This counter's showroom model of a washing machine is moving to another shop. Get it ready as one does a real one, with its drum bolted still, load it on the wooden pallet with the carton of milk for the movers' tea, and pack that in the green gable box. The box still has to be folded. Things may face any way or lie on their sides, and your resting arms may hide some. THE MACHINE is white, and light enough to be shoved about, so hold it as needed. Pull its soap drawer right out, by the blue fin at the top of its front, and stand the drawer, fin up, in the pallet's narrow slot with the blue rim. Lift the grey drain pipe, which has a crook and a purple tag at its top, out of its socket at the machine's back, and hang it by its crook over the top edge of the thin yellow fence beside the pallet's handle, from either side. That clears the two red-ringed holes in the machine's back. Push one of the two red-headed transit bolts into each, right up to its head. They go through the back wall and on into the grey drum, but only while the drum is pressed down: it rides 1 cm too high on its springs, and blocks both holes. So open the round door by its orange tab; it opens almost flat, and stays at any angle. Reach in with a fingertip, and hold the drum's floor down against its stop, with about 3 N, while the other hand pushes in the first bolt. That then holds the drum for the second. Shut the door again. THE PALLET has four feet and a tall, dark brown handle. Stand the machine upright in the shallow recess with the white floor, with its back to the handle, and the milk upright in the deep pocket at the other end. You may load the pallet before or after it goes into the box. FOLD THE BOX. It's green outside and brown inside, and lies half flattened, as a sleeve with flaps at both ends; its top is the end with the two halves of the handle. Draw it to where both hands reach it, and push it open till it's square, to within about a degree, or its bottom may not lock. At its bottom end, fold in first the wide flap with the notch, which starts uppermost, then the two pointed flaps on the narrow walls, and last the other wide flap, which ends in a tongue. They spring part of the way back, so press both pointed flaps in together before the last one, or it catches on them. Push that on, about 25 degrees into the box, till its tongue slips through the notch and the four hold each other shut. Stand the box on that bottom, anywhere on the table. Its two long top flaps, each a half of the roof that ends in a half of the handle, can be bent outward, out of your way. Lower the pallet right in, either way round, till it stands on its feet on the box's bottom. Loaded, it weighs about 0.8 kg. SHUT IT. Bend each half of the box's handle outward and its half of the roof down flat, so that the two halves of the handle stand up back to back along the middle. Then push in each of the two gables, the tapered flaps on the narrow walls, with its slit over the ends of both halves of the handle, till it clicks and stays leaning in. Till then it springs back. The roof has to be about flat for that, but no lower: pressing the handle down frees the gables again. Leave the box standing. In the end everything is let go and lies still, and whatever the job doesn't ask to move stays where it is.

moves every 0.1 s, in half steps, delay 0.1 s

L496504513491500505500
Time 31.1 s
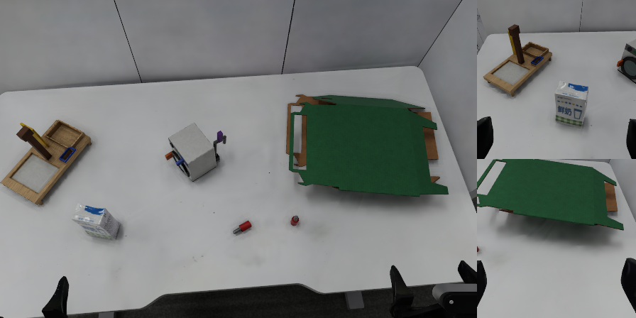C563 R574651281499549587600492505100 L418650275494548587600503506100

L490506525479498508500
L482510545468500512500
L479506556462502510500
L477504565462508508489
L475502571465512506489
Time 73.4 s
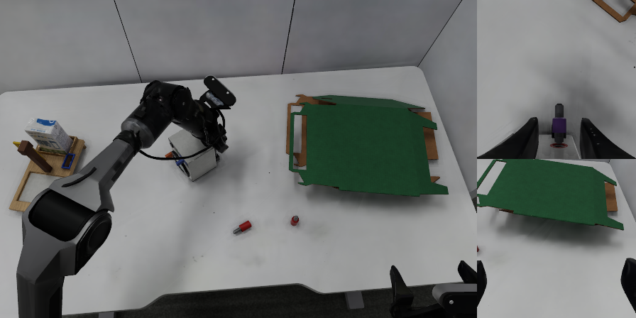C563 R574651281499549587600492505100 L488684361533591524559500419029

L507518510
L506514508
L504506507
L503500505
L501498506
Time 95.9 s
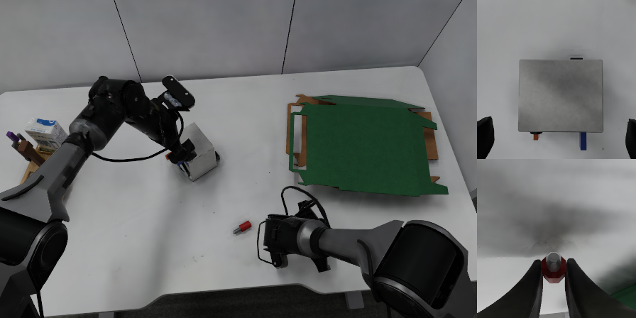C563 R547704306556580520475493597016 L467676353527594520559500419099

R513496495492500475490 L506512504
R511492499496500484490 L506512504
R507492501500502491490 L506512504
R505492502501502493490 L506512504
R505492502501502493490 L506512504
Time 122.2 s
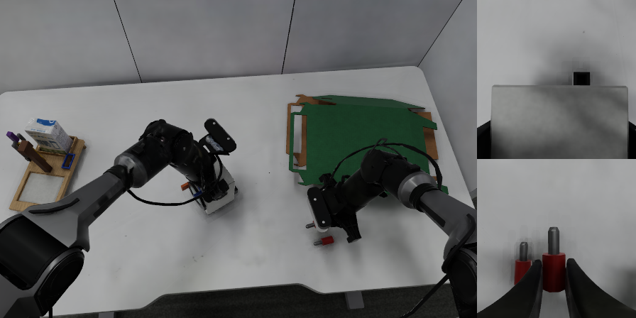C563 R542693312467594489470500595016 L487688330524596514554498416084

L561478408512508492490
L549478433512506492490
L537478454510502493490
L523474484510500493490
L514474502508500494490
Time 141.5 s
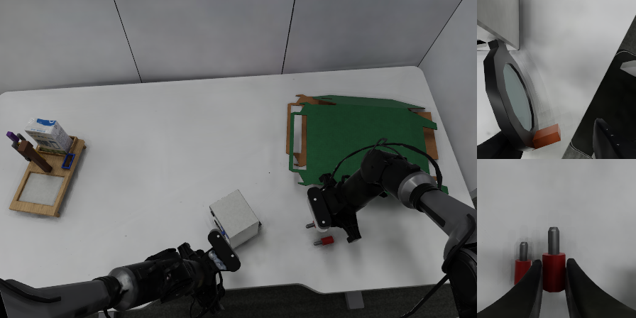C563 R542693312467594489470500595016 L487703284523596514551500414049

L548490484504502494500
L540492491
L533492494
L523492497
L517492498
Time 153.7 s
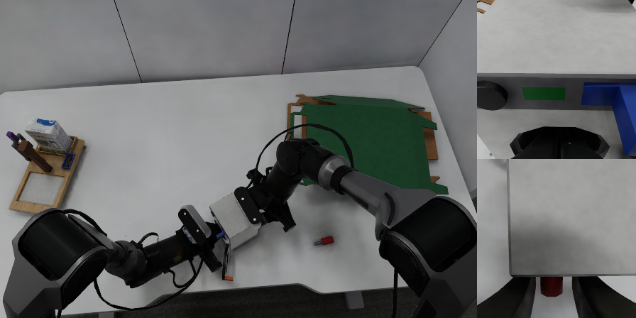C563 R509694315470594482447500585026 L495704313575546547553501415000

R557434507501506497500 L497504499
R596464498501516493500 L497504499
R626494488502522490500 L497504499
R644518474501526488500 L497504499
R644526474505526488500 L499504498
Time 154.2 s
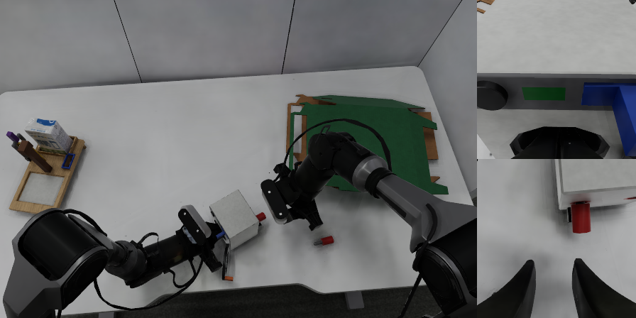C563 R525687313471594484457502590026 L495704313575546547553501415000

R631524476508524489505 L499504498
R621522477511522490505 L497504499
R594516481509516491500 L497504499
R572512483506512495500 L497504499
R544504493504506495500 L499504498
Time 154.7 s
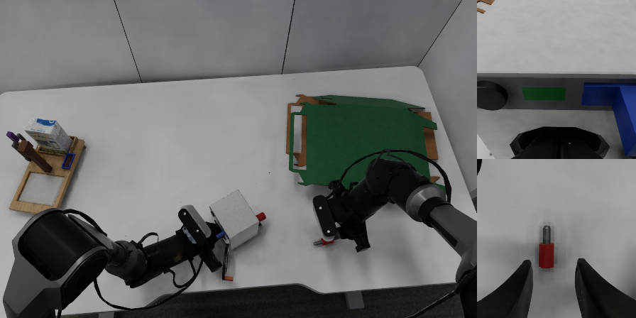C563 R548692307475596491473502596031 L495704313575546547553501415000

R524500499 L499504498
R512498501 L499504498
R510498502 L497504499
R509498500 L497504499
R507498501 L497504499
R507498501 L497504499
R509498500 L499504498
R509498500 L499504498
R507498501 L499504498
R508498503 L497504499
R508498503 L497504499
R507498501 L497504499
R502520499 L497504499
R496540497 L497504499
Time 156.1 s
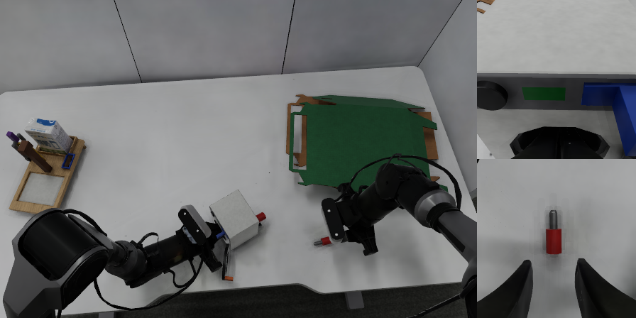C563 R551692306475597493476501597031 L495704313575546547553501415000

R495540496 L499504498
R492540497
R492536497
R493534495
R495526496
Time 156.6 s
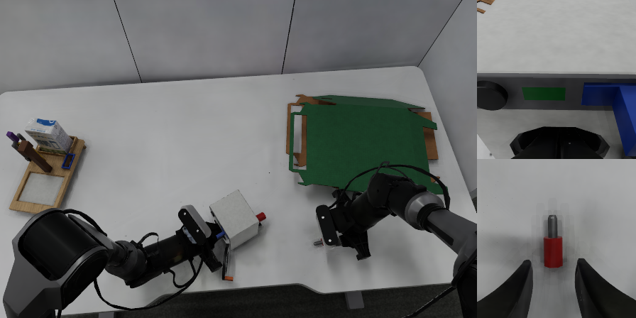C563 R550701306476597494476500597031 L495704313575546547553501415000

R496522497
R496520497 L497504499
R498520496
R498520496
R498522496
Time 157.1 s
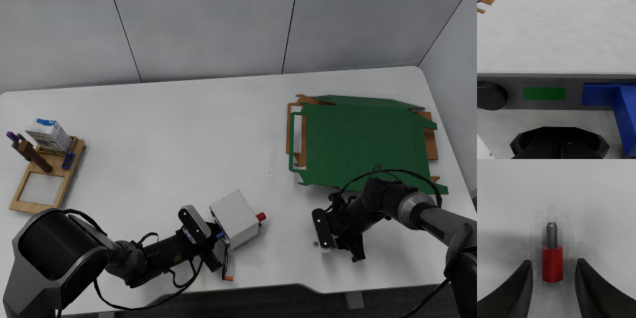C563 R549704306476597494476500597031 L495704313575546547553501415000

R498518496
R499512498
R501506497
R503504496
R503502496
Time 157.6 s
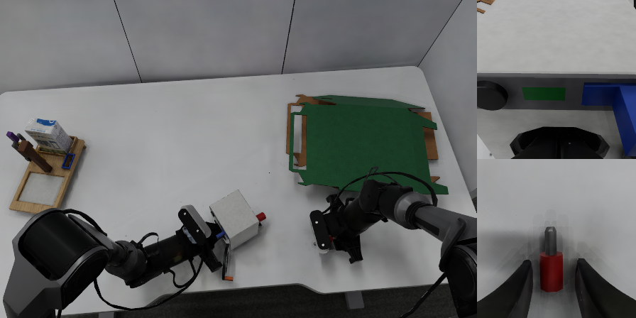C563 R548706306476597494476500597031 L495704313575546547553501415000

R503502496
R502504495
R502504495
R503502496
R501502497
R503502496
R503502496
R501502497
R501502497
R503502496500500500469
R503502496500500500469
R503502496500500500484
R503502496500498500485
R503502496500498500485
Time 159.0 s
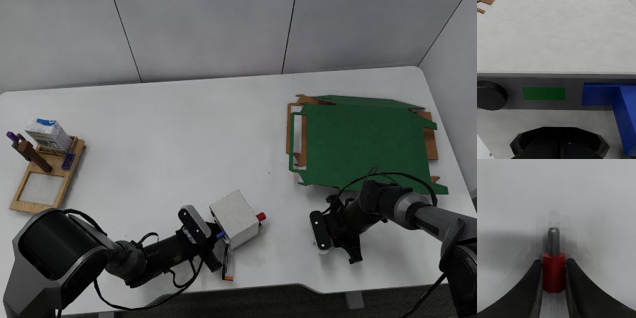C563 R548706306476597494476500597015 L495704313575546547553501415000

R503502496500498500485
R503502496
R503502496
R503502496
R503502496
R503502496
R503502496
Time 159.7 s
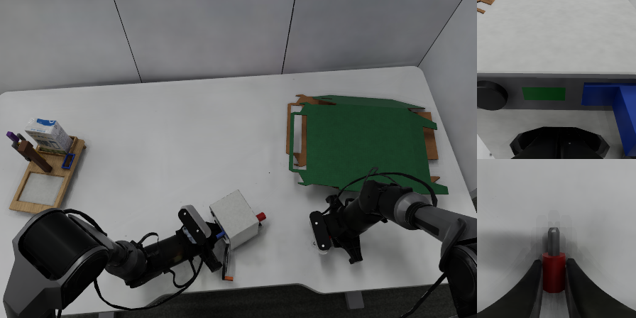C563 R548706306476597495475499597015 L495704313575546547553501415000

R501502497
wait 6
R501488497
R501472497
R488452511500498500490
R472434525503494501490
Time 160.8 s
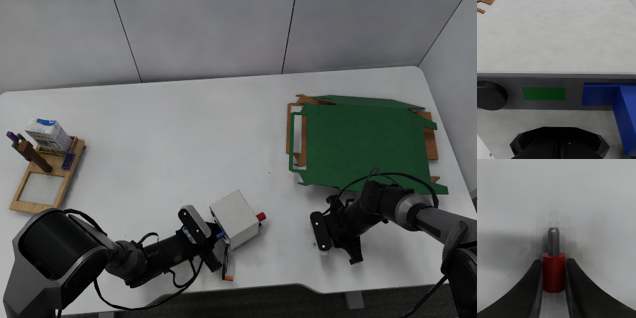C563 R548705305475597494476500597016 L495704313575546547553501415000

R445424550506486504490
R424422568509480504490
R410438575506478504490
R405458573503476501490
R405474569499476498490
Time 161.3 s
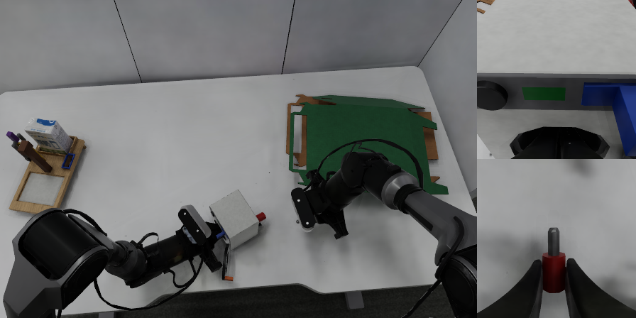C563 R535693316474596495464495593016 L495704313575546547553501415000

R406482566498478496490
R413496558495480496490
R421508552495482496490
R440512537497486495490
R458508528498490496490
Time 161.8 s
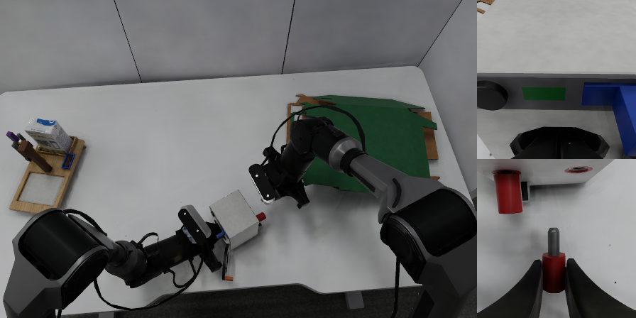C563 R517694329476597489450497587016 L495704313575546547553501415000

R477498516
R489492510
R495490507
R496488506
R496488506
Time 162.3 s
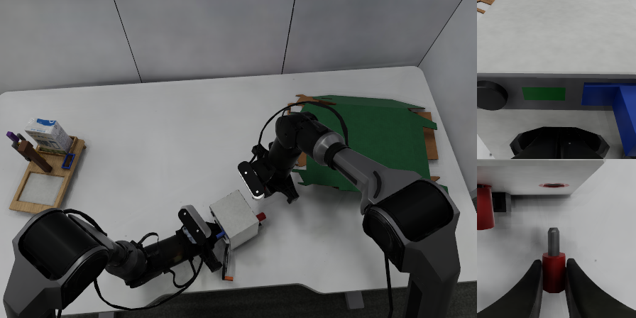C563 R513696331478597487448499585016 L495704313575546547553501415000

R496488506
R496488506
R496488506
R498488505
R498488505
R497492504
R497492504
R497492504
R497492504
R497492504
R499492503 L499504498
R499492503
R499494503
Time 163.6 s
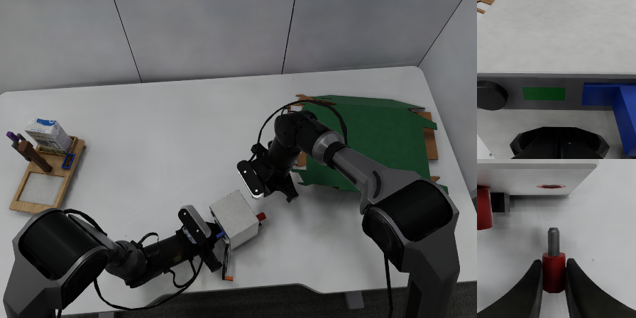C563 R513695331478597487447499585016 L495704313575546547553501415000

R499494503
R499494503
R499494503
R499494503
R499496503
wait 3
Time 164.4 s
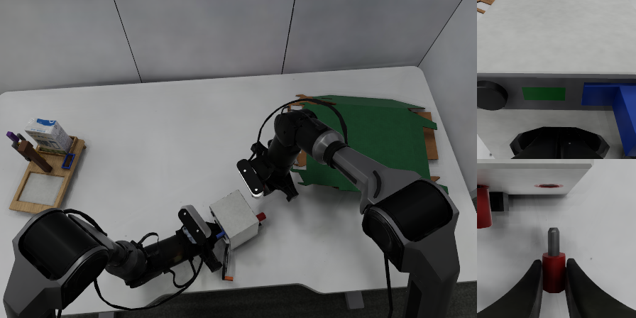C563 R513695332478597488447499585016 L495704313575546547553501415000

hold
R485498488
R472498476
R472500476
R477500480
R478500484 L499504498
R487498491
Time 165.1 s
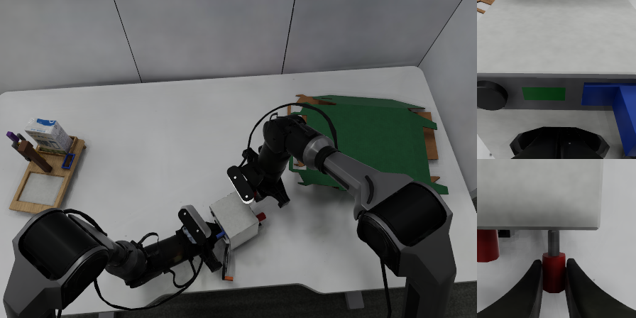C563 R508695328479597486447500585016 L495704313575546547553501415000

R487498491
R487500491
R484498490
R481500489
R478500487
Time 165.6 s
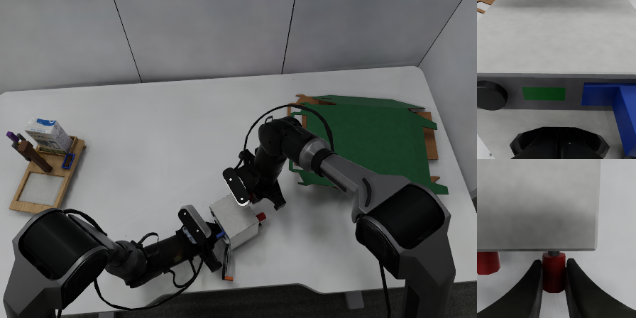C563 R506694326479597487447500585016 L495704313575546547553501415000

R480500488
R487500491
R491502496
R495502498
R495500498
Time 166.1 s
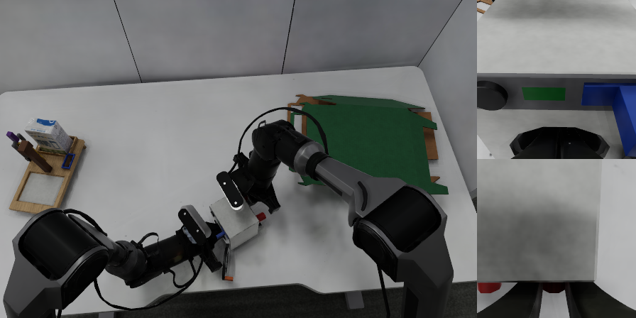C563 R504694325479597488447500585016 L495704313575546547553501415000

R495500498
R495500498
R495500498
R495500498
R495502498
R496502497
R496500497
R497500495
R497502495
R497502495
R498502496498500501514 L497498499
R498500496498500501512 L497494499
R514498506498500501509 L499490498
R532496519 L499486498
R541500519498500505505 L499488498
R547502514496500506505 L499488498
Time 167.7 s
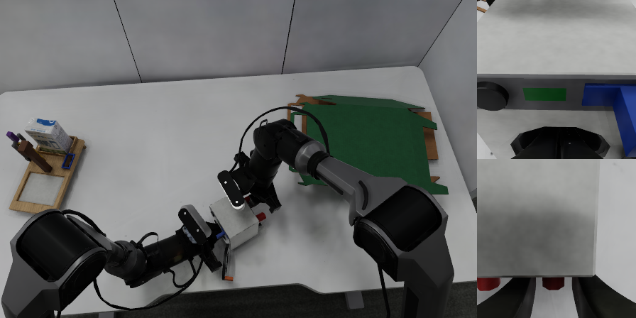C563 R506694326478597487447499585028 L495704313574547547553501415000

R539506498494500510510 L501488497
R528510488491500513508 L501488497
R520512483492500515511 L502488499
R517512480492500515508 L502488499
R506506486495500512500 L500488500
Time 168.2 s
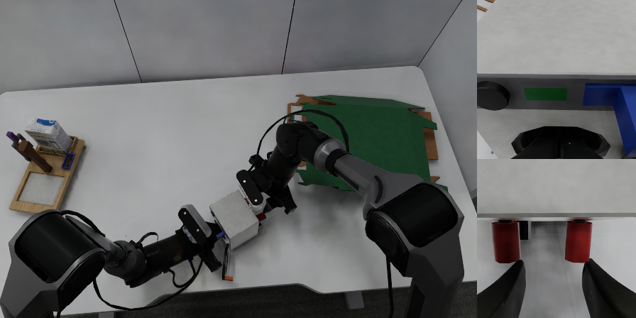C563 R511697324472594481448501585043 L495704313574547547553501415000

R496500488497500508500 L500488500
R490498494 L501488497
R487496491 L501488497
R487496491 L501488497
R487496488 L502488499
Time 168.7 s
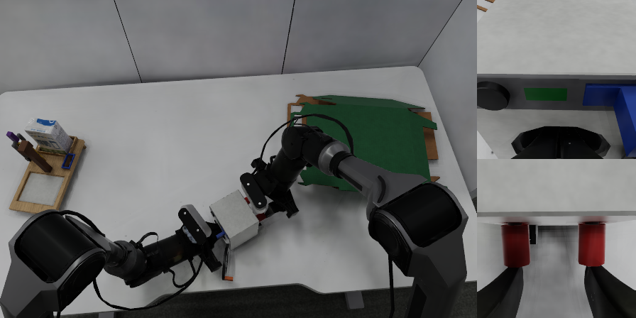C563 R511698323469593480448501585045 L495704313574548547553501415000

R487496488 L502488499
R487496488 L502488499
R489496488 L498478496
R489494488 L495468496
R490494489 L497472495
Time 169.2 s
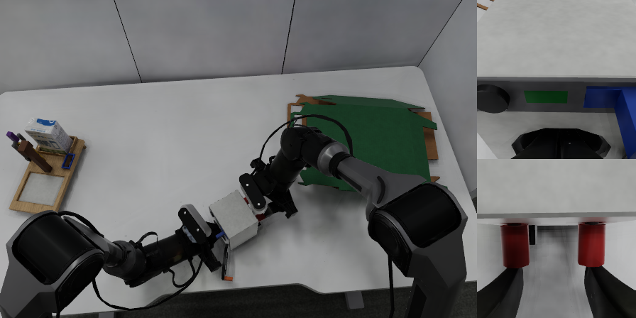C563 R511698322469593481448500585045 L494704313573550547554501416000

R493494490 L501474497504502494500
R496494493 L504478498505502493500
R496496493 L506478499505502493500
R496496493 L494472492505502493500
R499496494 L483468484505502493500
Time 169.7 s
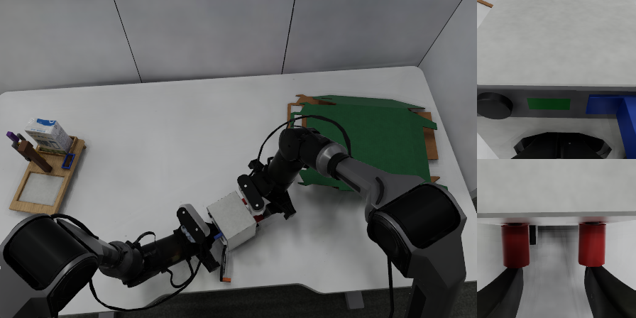C563 R510698322469593481447500585045 L493704313572551547554501416000

R506496499 L470462477505502493500
R517496507 L464456473507504492500
R526470511 L467450474509504491500
R532446515 L470446477510504488500
R533428517 L483446484512504487500
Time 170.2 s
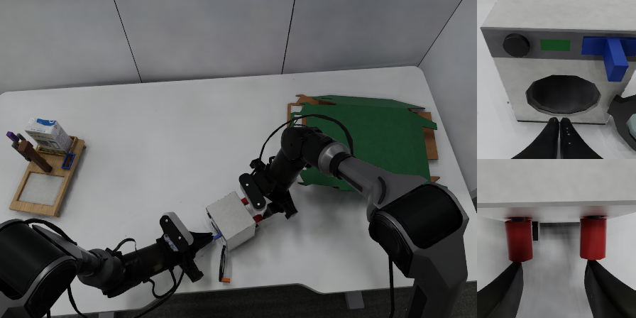C563 R511696322468592480448501585045 L484703307570555545555499416000

R531422518 L493448490513504486500
R530436514 L504452498513504486500
R526452511 L511456504513504486500
R520472508 L514458506513504486500
R514486506 L516458505513504486500
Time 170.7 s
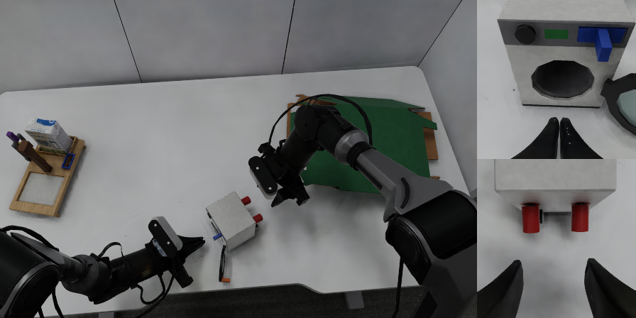C563 R515683324467592479447500585045 L480702305570555545555499416000

R512492505 L516458505513504486500
R510494506 L514458506513504486500
R511494508 L514460506513504486500
R511494508 L516460505513504486500
R511494508 L516460505513504486500
R512496505 L516460505512504487500
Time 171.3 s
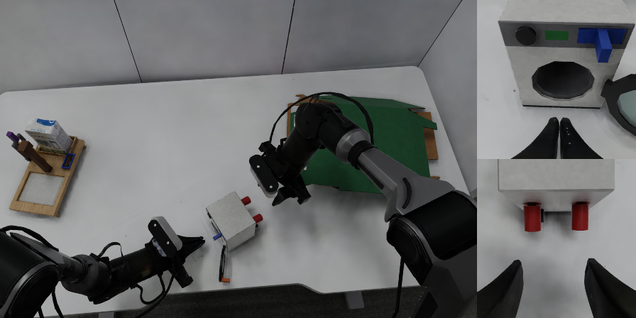C563 R515683324467592479447500585045 L480701305571554546554500416000

R512496505 L514460506512504487500
R512496505 L514462506512504487500
R512496505 L514462506512504487500
R512496505 L514462506512502487500
R509496504 L514462506512502487500
R506498504 L514462506512502487500
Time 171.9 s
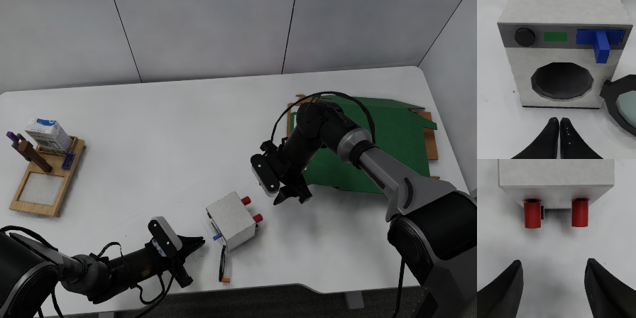C563 R516682325467592480448500585045 L480701304571554545554500416000

R504498503 L514462506512502487500
L514462506512502487500
L514462506512502487500
L514462506512502487500
L514444506512502487500
L512430505510502488500
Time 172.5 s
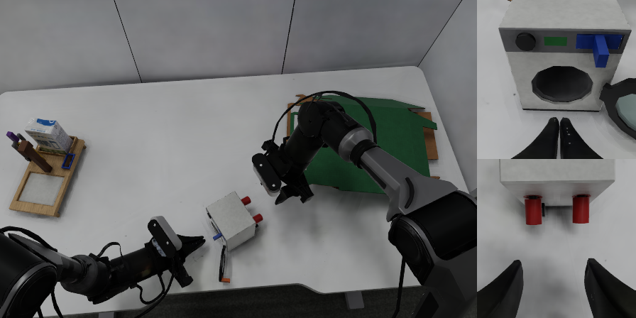C563 R516682325468592479448501585045 L480699305572552546554501416000

L517428489504504495500
L520436474502506504500
L530446458501508511500
L539452449502510513500
L543462447499508516500
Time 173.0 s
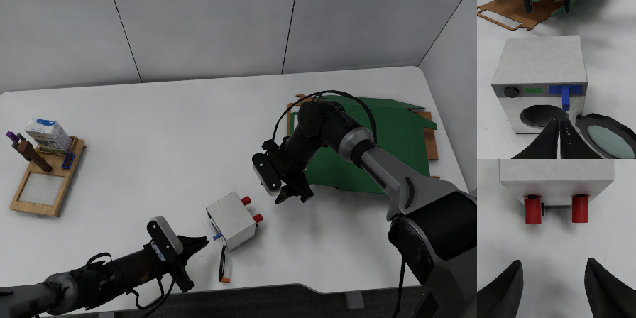C563 R516682325468592480448500585045 L484687300573552545551504414000

L544466451493504517500
L542476459487500522500
L541484466481498525500
L540490473477496530500
L540492477476494532500
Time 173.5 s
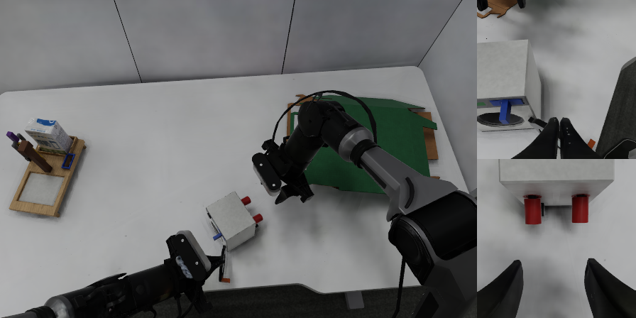C563 R516682325468592480448500585045 L492684290563567538548505412000

L541504484474492538500
L539518489473490543500
L535528498473492543500
L530530507473494539500
L524524508479498529500
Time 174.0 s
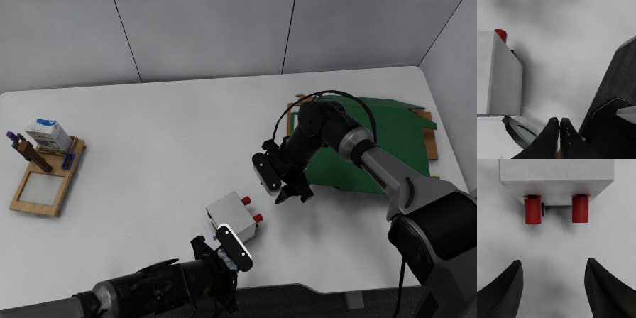C563 R516682325468592480448500585045 L499688287537590525552502415000

L518518509484500522500
L512508510492500511500
L507502510
L506496508
L506494508
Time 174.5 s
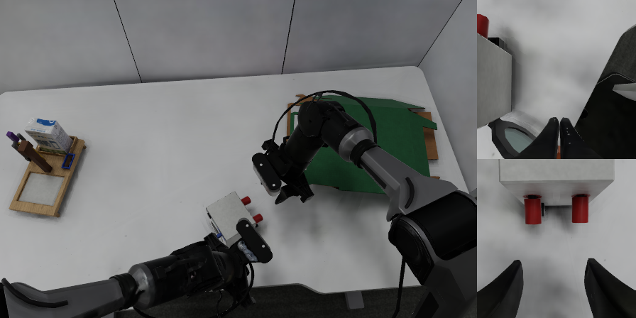C563 R516682325468592480448500585045 L501691287528594518552501414000

L506494508
L506494508
L506494508
L506494508
L505496506
L504498503
hold
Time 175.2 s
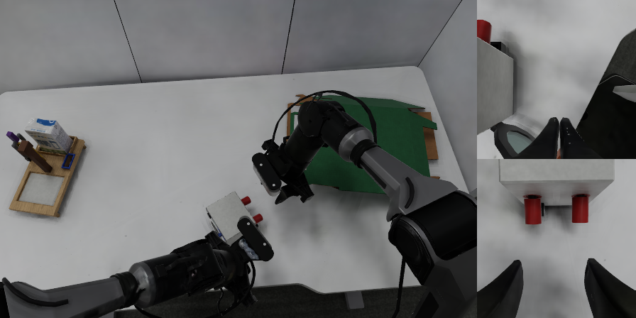C563 R516682325468592480448500585045 L502690288528594518552501414000

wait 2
L497518499
L495536498
L490560498
L484574499
L466556499
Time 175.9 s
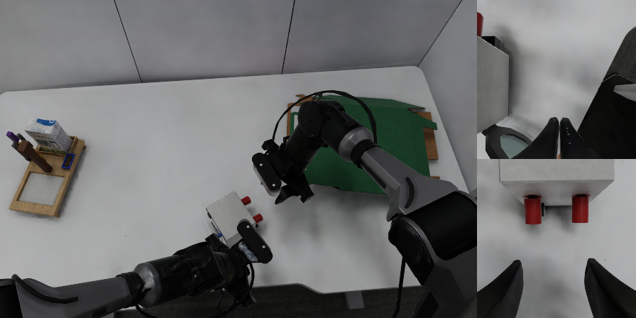C563 R516682325468592480448500585045 L501698288528594518552501414000

L450530499
L439512504
L436502510
L438498520
L440496528
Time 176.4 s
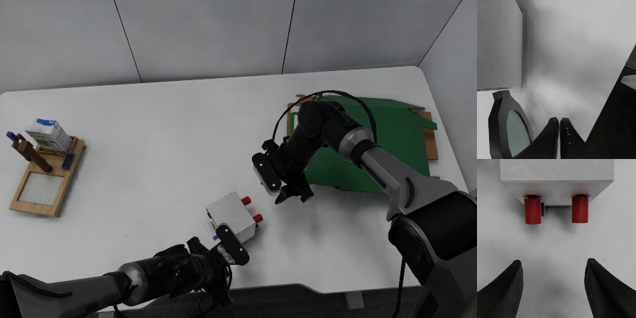C563 R516682325468592480448500585045 L489702289527595517552501415000

L448494540
L456494547
L469494554
L478496558
L496494563
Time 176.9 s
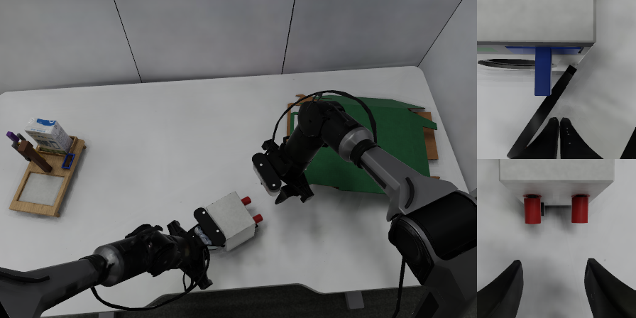C563 R516682325468592480448500585045 L481702298528594517552500414000

L508496563
L516498548
L519498533
L518500522
L515500517
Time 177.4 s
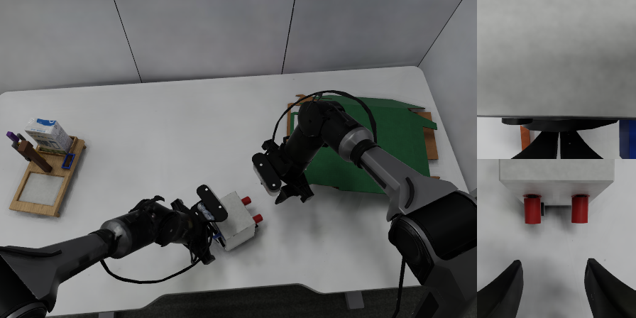C563 R516682325468592480448500585045 L483702309529594517552500414000

L514498513
L511498512
L507496510
L505496506
L505496504
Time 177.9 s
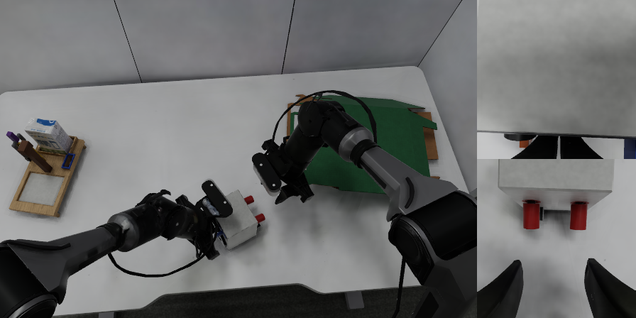C563 R516682325468592480448500585045 L484702310529594516551499414000

L505496504
L505496504
L505496504
L505496504
L505496504
L504498503
L504498503
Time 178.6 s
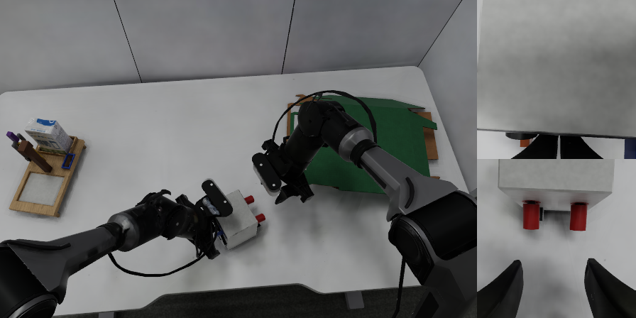C563 R516682325468592480448500585045 L485702311528594517552500414000

L504498503
L504498503
L504498503
L504498503
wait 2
R516490496503516496500 L484470490
R532480493504532494500 L462440479
R554468488504556489500 L464448478
R570464487505570488500 L469474480
R576462486506578490500 L484474486497498504514
R575462484508580494500 L493454490500498500507
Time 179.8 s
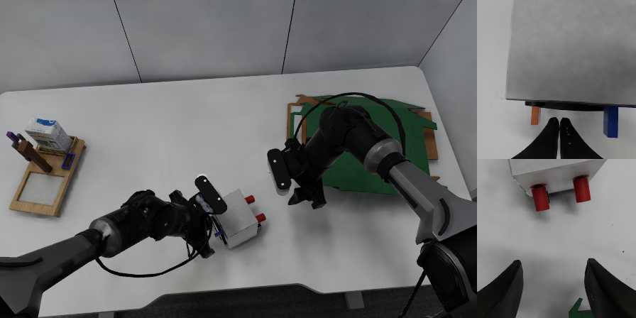C563 R527674322469595493480501598045 L483693310531593520551501414004

R574462483511582499500 L504418498504500495536
R572462483512582501500 L517392503507502492532
R571464482513580504500 L531396504503504496540
R571464482517580507500 L537412506496506505540
R571464480519578511500 L536462504488506515540
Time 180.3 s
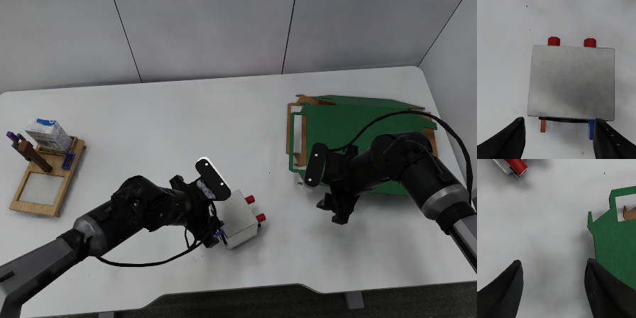C563 R542664317473594519536492593045 L489673313536590524550503414068

R570462483521578514500 L530510502481504525531
R567462482522576518500 L517544498480502526516
R567462482525574519500 L506552495480502523506
R566460480527572522500 L496536493486502516500
R566460480530572523500 L494520492491500509500
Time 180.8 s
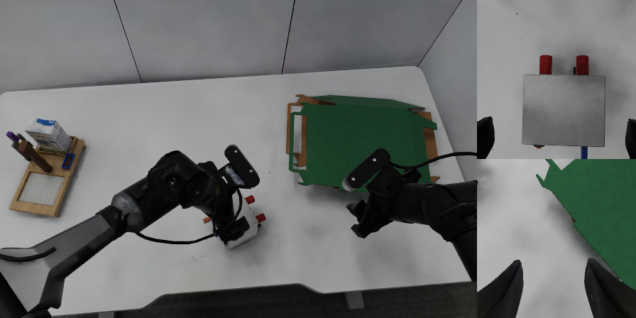C563 R556655311480586546579486560045 L495677315525596515548501412099

R564460481531570527505 L491508491495500507500
R564460481534568528505 L491506491496500505500
R559462484533562526500 L491506491496500505500
R554464484531556525500 L491508491496500505500
R542470490526544520500 L489508492496500505500
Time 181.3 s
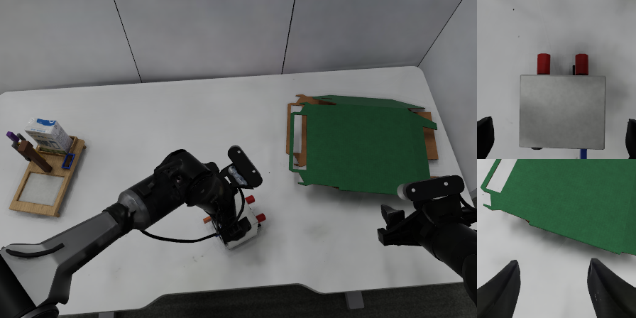C563 R568646305494570571599494514049 L495677315524596515548501412099

R531480495522532516500 L489508492496500505500
R518490500513518509500 L489508492496500505500
R509496504509510504500 L489508492496500505500
R504498507 L489508492496500505500
R502500508 L490506494496500505500
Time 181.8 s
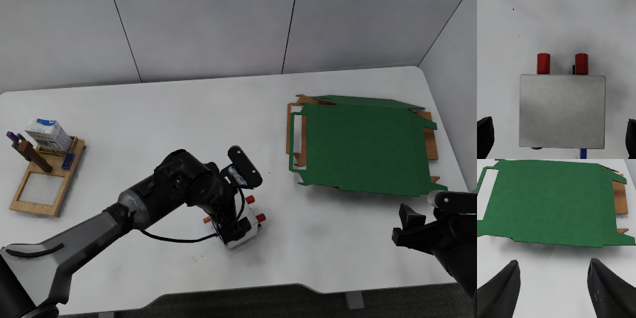C563 R573643303500564577600501499049 L495677314524596514548501412099

R500500509 L493506495
R500500509 L494506496
R499500507 L495504498
R497500508 L496504500
R497500508 L497504499
